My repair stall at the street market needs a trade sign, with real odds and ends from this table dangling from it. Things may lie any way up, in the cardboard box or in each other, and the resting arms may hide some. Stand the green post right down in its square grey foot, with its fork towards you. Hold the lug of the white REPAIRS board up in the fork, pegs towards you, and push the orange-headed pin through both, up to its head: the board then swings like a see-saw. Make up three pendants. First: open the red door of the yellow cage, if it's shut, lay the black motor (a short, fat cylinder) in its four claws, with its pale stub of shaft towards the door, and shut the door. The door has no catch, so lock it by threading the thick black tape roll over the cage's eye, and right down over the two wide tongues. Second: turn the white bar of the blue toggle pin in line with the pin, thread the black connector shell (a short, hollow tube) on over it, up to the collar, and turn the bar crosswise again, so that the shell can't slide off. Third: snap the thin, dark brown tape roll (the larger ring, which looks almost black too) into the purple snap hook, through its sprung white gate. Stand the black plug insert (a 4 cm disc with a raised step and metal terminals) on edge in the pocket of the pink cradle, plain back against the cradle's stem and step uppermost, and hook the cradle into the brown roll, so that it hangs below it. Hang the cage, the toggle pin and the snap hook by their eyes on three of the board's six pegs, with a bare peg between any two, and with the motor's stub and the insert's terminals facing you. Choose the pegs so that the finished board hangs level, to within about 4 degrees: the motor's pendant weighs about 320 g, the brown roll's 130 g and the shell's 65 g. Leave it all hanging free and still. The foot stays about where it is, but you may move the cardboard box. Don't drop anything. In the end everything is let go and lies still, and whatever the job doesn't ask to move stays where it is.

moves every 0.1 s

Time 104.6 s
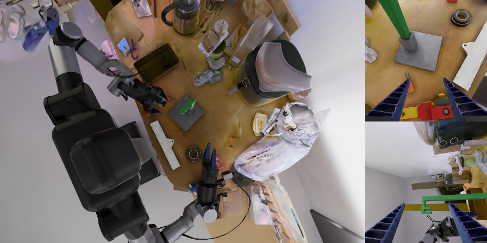C586 R534763243517480596486596523088e471763141 L478812290557576468450501414069e390734348

L497498481501514512500
L497498484502514511500
L495499482502515510500
L493501483502515510500
L491506483501515510500
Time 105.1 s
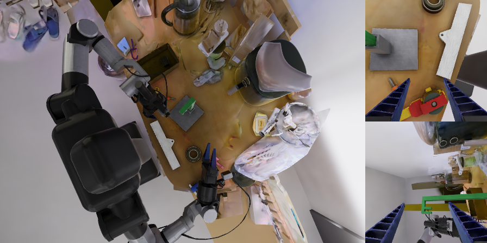C586 R534763243517480596486596523088e471763141 L474813281529586458429490430069e408734351

L491509483501516509500
L491512485502515509500
L492513487502512507500
L493512489501510506500
L494510491500508505500
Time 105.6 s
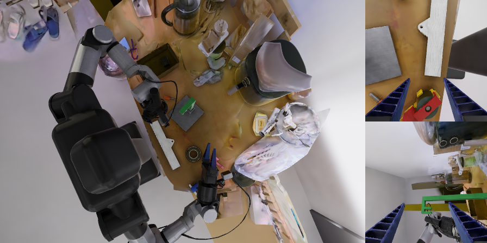C586 R534763243517480596486596523088e471763141 L469819274507589456417481448069e420739347

L497508493501506503500
L496507495501504503500
L497505495500504502500
L498505496500504502500
L498504496500503502500
